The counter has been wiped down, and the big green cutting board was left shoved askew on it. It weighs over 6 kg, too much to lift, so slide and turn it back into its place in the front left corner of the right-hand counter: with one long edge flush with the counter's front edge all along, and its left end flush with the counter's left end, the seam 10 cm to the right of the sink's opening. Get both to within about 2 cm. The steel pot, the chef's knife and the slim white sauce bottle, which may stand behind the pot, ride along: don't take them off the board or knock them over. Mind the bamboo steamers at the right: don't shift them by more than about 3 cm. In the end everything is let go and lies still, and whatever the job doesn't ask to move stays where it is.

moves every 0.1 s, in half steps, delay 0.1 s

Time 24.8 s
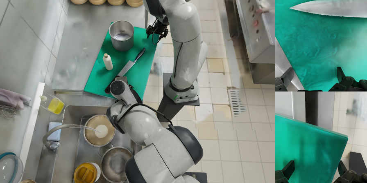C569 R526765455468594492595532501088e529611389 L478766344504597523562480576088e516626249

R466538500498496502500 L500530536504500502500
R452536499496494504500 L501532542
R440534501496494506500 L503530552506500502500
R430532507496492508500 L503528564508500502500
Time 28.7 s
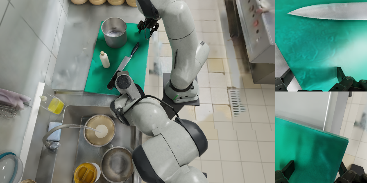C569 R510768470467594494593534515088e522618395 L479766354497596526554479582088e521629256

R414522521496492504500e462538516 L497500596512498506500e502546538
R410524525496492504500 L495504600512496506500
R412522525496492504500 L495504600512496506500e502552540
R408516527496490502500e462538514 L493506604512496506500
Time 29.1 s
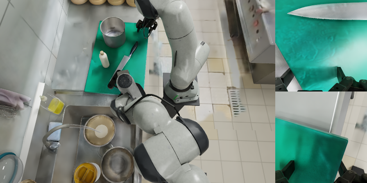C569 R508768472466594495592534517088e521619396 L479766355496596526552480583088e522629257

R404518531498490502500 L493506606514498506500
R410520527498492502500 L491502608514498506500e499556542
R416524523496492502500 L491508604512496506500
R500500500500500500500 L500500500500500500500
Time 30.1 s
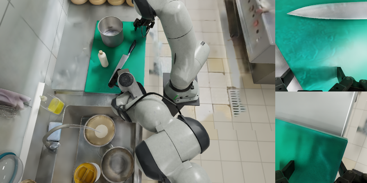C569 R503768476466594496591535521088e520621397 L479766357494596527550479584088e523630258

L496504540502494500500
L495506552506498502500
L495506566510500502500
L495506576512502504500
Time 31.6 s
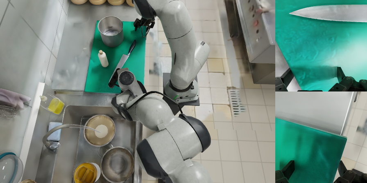C569 R503768476466594495592535520088e520621397 L478766358493596526546480587088e524631259

L496486632520504508500e500558540
L496486632520504508500e500558540
L498482630520506508500e500556540
L496482630520506508500e500556540
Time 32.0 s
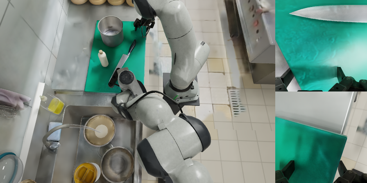C569 R503768476466594495592535520088e520621397 L478766359493596525546480587088e524631259

L500500500500500500500
hold
L500498498
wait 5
R508494500498498492500 L500500508
R514492498498498486500 L500502516
R516492498500498476500 L498502532502502502500
R514494500500500468500 L497502548506504502500
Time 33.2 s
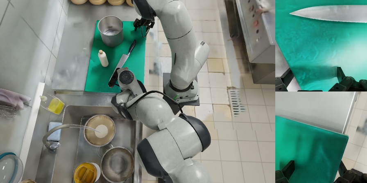C569 R503768476467594495592533522088e519621396 L478766359493597525545480587088e524631259

R506502498500500474500 L495500564508504504500
R498510498500500482500 L495500578510506504500
R492514498498500490500 L493502590514506506500
R484514498496500494500 L493502602516506506500
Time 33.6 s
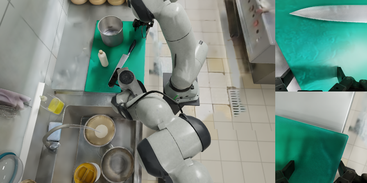C569 R504767476476597497594524522088e517620393 L478766359493597525545480587088e524632260

R476514496496498496500 L493500612518508508500
R470514496 L491498622520508508500
R464514498 L490496628520508508500
R460514498496498498500 L490496636522508510500e493568544
R456514503 L488494640522508510500e495570546
R454514507 L488496644522506510500
R456514511496498498500 L488496642522506510500
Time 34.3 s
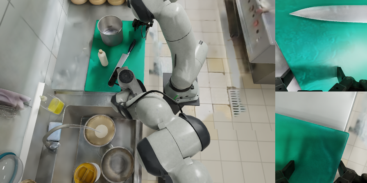C569 R503767476476597497594524523088e517621393 L478766360493596525545480587088e524632260

R456514517 L490498642522506510500e497576548
R456516517 L488498642522506510500e497576548
R458518513496498500500 L490498640522506510500e497574546
R458518517 L488498642522506510500e497576548
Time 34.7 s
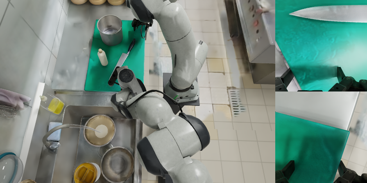C569 R502767477476597498594524523088e517621393 L478766361493596525545480587088e524633260

R456518519 L488498644522506510500
R500500500500500500500 L500500500500500500500
hold
L500498498
L502498498
L502496496
L502494494
L502494494
R504490500 L502486490
R510482500 L502476484
R512470500 L502462482
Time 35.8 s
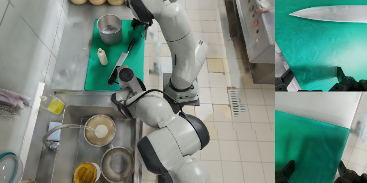C569 R501766477476597498594524524088e516621393 L477766362493596526545480587088e524633261

R514458500 L502448480
R520426498 L502414472
R526402494 L502384464
R530372488 L507356448
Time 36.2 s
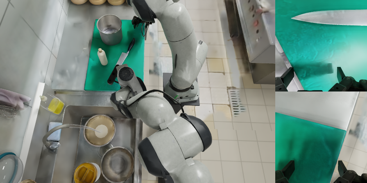C569 R502760478475597500594524524088e520617391 L477760362492596527545479587088e525630259

R530354482 L511340430
R536344474494502500500 L517340404494500498500
R538344466494502502500 L521346386494500498500
R541352458494502502500 L528368366494500498500
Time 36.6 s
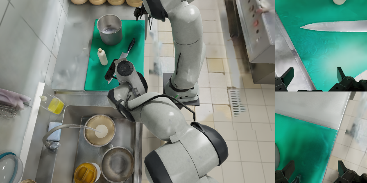C569 R506743479477597500594523525088e529608383 L477741360492596528545479587088e529620251

R543360455494502504500 L534388356494502498500
R539376452496504504500 L536418356
R535390452496504506500 L536438364
R528416460498504506500 L529460388
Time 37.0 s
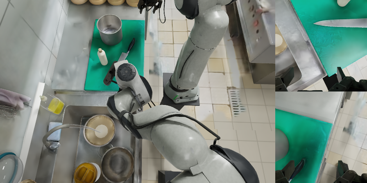C569 R513723475478597499594522525088e553599374 L480723345492596527545479587088e536607234

R528438472 L525474410
R526462486e548502475 L517484438
R522482496498504492500 L510490460
R522494504498504488500 L504492474
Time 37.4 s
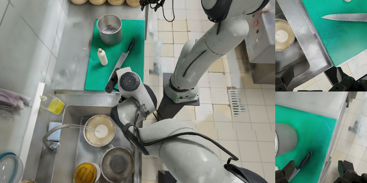C569 R514712468470595498592529525088e574599368 L484718333492596527545480587088e541601224

R522500508498504486500 L500494480
R524500510498506486500 L500492480
R526500512498506486500 L500492480
R524500514500504488500 L500492482
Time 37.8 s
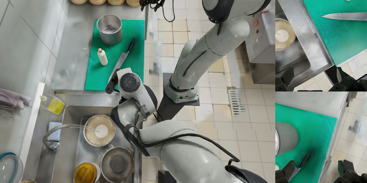C569 R514712467471596498593528525088e574599367 L484719332492596526545480587088e541601223

R518498514500504492500 L502492486
R510498514500502494500 L504492490
R506500510 L504496496
R502502508
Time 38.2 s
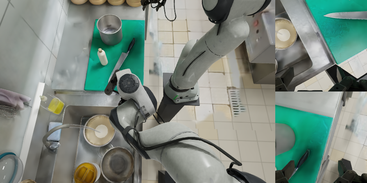C569 R517711468474597498594526523088e574599367 L484717330493596525546481587088e542601222

R500502506
L502504504
L500504504
L498502504
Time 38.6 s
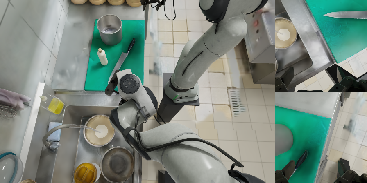C569 R517712470476597498594523523088e572599368 L484717329493596525546481587088e542600221

R496498496 L498502504
R496498496 L498502504
R496498496 L498502504
R496498496 L498502504
R496498496 L498502504
R496498496 L498502504
R496498496 L498502504
R496498496 L498502504
R496498496 L498502504
R496498496 L498502504
R496498496 L498502504
R496498496 L498502504
R496498496 L498502504
R496498496 L498502504
R496498496 L498502504
R496498496 L498500504
R498500496 L498498504
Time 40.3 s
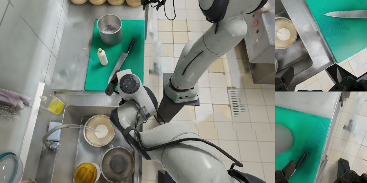C569 R517712470476597498594524524088e572599368 L484718329493597525546481587088e542600221

L498498504
L498498504
hold
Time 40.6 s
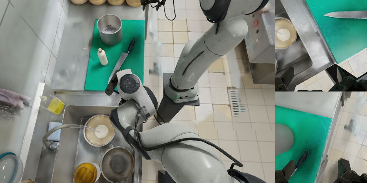C569 R517712469475597498594524524088e573599367 L484717330493596525546481587088e542600221

done
